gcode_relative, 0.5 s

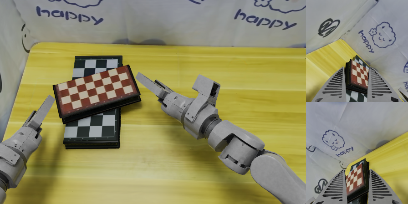R 527 10 143, 72 63 -29, 23 -61 -76, 69. L 425 292 151, 92 -8 -39, 23 -69 69, 68. Camera 35 -16 861, 51 2 -86, 3 -100 0

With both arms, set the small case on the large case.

M2
